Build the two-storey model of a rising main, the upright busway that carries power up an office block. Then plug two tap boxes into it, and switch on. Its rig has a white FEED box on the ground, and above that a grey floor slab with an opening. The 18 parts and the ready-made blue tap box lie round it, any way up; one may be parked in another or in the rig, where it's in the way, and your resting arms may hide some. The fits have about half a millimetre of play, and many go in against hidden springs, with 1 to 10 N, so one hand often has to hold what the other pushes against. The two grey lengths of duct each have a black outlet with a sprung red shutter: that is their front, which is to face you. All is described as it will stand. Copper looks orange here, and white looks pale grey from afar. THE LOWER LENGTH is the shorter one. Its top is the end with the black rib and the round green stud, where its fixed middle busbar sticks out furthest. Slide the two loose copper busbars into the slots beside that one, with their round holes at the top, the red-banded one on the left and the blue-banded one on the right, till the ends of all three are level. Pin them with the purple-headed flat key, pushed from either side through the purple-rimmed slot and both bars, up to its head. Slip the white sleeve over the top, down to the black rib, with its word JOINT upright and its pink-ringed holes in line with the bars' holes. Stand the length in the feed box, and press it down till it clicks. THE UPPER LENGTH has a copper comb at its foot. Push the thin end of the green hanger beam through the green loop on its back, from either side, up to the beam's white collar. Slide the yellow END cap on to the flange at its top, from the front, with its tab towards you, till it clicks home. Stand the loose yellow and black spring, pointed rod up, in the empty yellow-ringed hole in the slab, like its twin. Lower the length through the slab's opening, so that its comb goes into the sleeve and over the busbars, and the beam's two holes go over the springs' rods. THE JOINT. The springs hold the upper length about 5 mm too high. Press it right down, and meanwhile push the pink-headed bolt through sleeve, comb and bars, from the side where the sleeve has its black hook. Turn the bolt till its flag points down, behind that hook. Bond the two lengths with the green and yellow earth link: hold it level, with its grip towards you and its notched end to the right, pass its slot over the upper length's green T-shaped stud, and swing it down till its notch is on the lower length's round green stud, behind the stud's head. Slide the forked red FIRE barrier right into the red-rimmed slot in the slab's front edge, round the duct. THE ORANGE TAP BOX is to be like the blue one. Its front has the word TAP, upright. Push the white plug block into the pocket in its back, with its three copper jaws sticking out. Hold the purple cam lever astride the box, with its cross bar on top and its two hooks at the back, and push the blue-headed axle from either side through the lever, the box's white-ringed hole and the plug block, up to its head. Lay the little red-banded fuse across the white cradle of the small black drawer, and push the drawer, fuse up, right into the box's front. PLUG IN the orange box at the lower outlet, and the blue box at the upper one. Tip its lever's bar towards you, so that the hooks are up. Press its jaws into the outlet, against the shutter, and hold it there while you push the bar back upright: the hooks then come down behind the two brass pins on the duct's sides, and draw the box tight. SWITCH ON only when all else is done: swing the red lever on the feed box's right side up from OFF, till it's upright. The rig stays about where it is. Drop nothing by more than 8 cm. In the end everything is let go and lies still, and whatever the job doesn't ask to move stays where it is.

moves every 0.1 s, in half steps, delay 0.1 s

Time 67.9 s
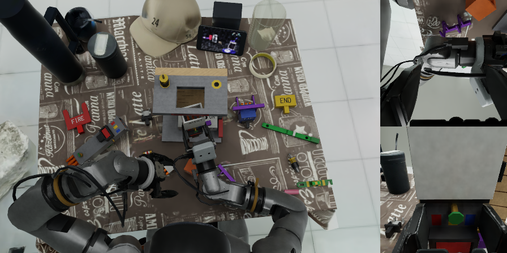C575 R499685307474503597597500526044e555683248 L489668265557582497487513598061e428634248

R503506536498530496490
R503504534500530496490
R504502524500520496490
R506502523500516496490
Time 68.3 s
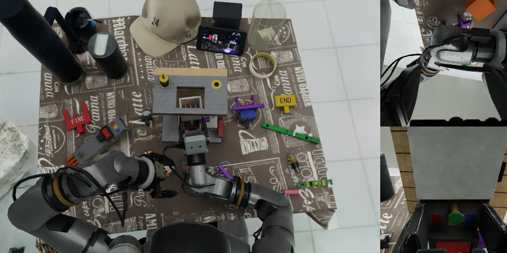C575 R498686312490504599599500510044e547685251 L489668265557582497487513598061e428634248

R504502520500514496490
R502502520502516496490
R505500516502512496490
R503504514502510498490
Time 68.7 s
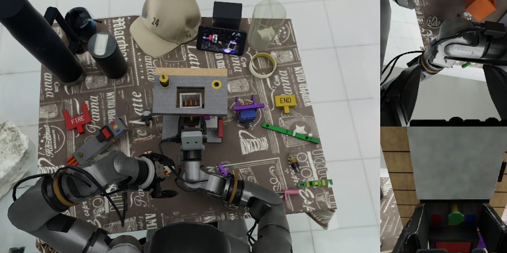C575 R499687315498504600600499502044e543686252 L489668265557582497487513598061e428634248

R503506512502508498490e482508494
R499504510
R503502508
R502502504
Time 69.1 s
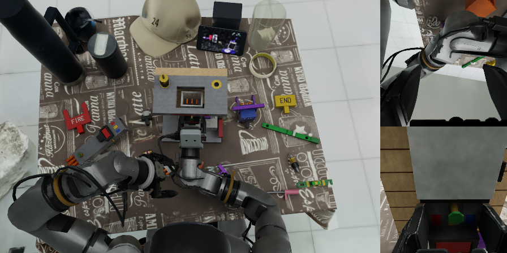C575 R500688316504504600600499496044e541686251 L489668265557582497487513598061e428634248

hold
hold
hold
R496500502
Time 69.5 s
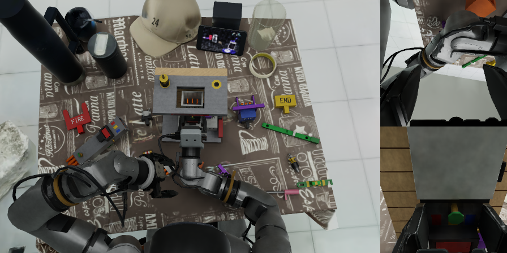C575 R500688316504503600600499496044e541686251 L489668265557582497487513598061e428634248

R492498501500498500490
R492498501
R496498502
R498498500
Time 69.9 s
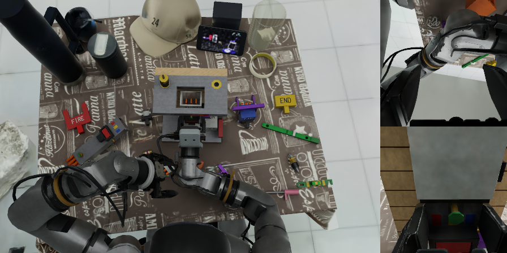C575 R499688316503504600600499497044e540687251 L489668265557582497487513598061e428634248

R498496500
R498496500
R498496500
hold
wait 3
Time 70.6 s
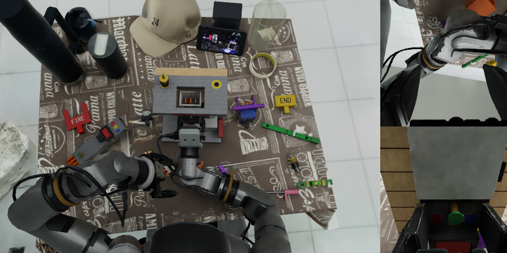C575 R499688316503503600600499497044e540686251 L489668265557582497487513598061e428634248

hold
R500504500
R500506500
R502506500
R502508500
R500508498
R500508498
R500508498
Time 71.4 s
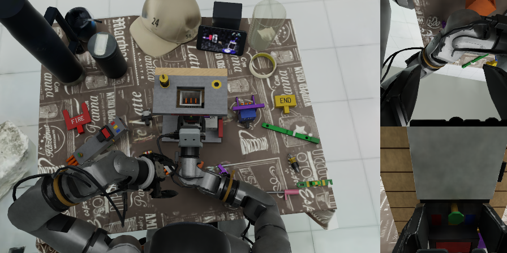C575 R499688317503503600600499497044e540686251 L489668265557582497487513598061e428634248

R500508500
R502508500
R502508498498500500490
R502508496
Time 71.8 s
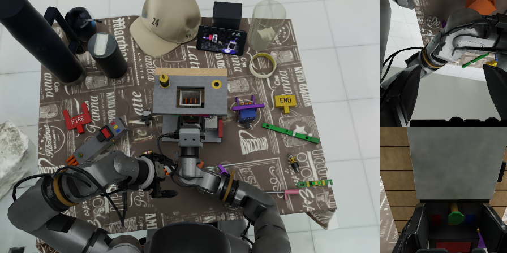C575 R499688317503503600600499497044e540686251 L489668265557582497487513598061e428634248

R504510496
R502510496
R500510496
R500510498
